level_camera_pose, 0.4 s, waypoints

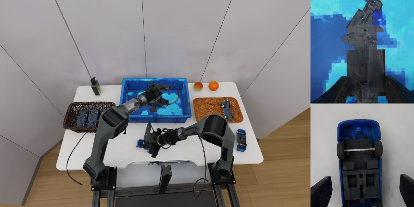R -26 977 354, -47 87 15, 19 -7 98, 80. L -3 883 581, 0 94 33, 99 4 -12, 44. Camera 1018, 0 84 55, 100 0 0
R494744338453587515519493598080 L499721395500594533599504488044

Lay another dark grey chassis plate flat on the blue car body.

R504743336422561512516501599081 L493711387518593531584501447033
